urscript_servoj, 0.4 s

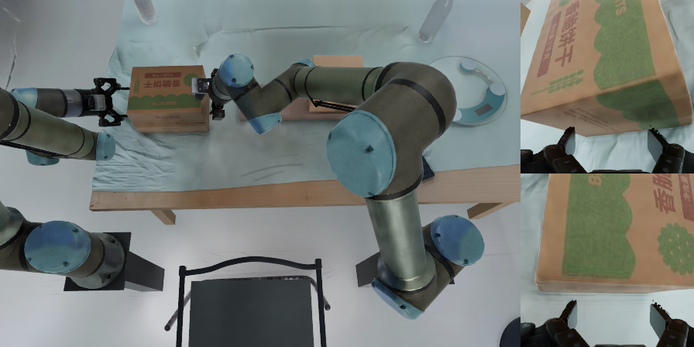R joints 130 -57 98 -160 -89 126, 479 133 75, 35 33 -88, 93 1 38, 78. L joints 84 -70 142 -200 -119 -96, 481 405 71, 47 -53 -70, -83 -1 -56, 78. Camera -157 -16 993, 39 1 -92, -1 -100 -1
servoj([2.2619, -0.9863, 1.7067, -2.7924, -1.5456, 2.2057]) # right
rq_move(29) # right
servoj([1.4664, -1.2265, 2.4829, -3.4918, -2.0775, -1.6757]) # left
rq_move(29) # left

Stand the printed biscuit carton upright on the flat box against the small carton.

servoj([2.2701, -0.9694, 1.6899, -2.7930, -1.5497, 2.2127]) # right
rq_move(27) # right
servoj([1.4450, -1.2093, 2.4883, -3.5231, -2.0645, -1.6948]) # left
rq_move(27) # left
